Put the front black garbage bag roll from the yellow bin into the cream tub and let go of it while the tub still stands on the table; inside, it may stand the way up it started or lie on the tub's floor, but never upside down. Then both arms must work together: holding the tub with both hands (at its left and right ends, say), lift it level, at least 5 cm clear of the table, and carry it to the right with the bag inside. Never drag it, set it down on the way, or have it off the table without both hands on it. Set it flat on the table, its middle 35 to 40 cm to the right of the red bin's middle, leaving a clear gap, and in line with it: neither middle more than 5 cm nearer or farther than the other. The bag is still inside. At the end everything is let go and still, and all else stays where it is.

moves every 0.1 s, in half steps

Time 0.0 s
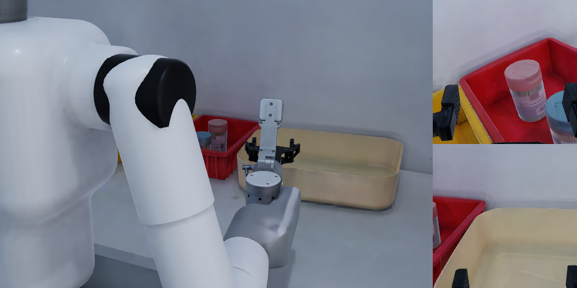C521 R531615542515497599599499485071e500618399 L471608586575495566565526429070e362615487

L482502505493494500500
L463502510486490500500
L441502514478484500500
L429504518475480503500
L453500510485486502500
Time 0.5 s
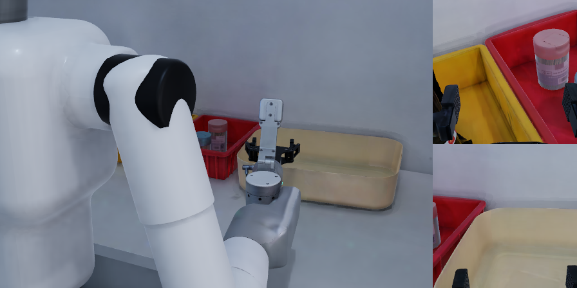C521 R531615542515497599599499485070e500618399 L460610589566508574573516433070e359615484

L453498510484486499500
L444506514477484499500
L455498511486486500500
L461498508487488501500
L462502507486490500500
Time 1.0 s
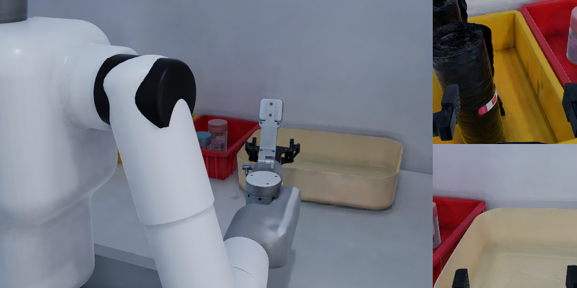C521 R531615542515497599599499485070e500618399 L449611592557521579580507440070e357616482

L463498510488490500500
L471500508488492500500
L480498506491494499500
L482496505496494500500
L485496505496494500500
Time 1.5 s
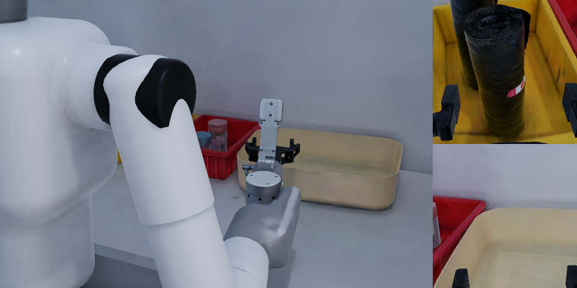C521 R531615542515497599599499485070e500618399 L442611593552528581584502445070e358616481

L486498503494496498500
L485498505496496500500
L483498504494496501500
L489498502
L495492504
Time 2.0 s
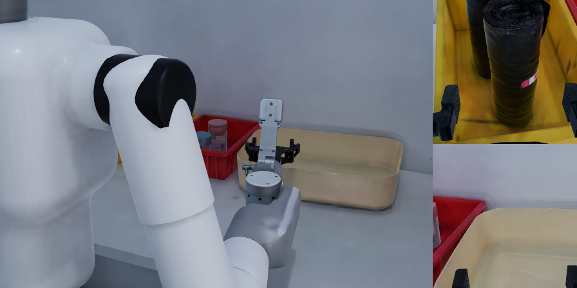C521 R531615542515497599599499485070e500618399 L439612594550532581585500447070e358616482

L499494502
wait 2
L513506520
L529514540
L540522552
L543520556
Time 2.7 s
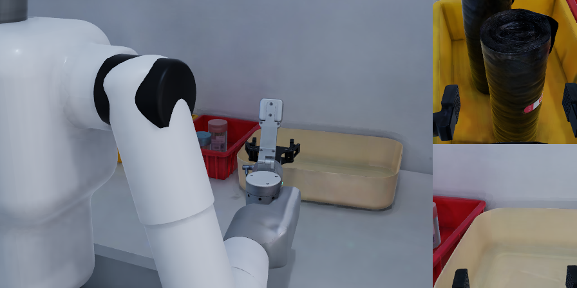C521 R531615542515497599599499485070e500618399 L444615602550531581585500448070e363616487

L530512538
L522508528
L521510530
L516508520500500500460
L507502507500500500460
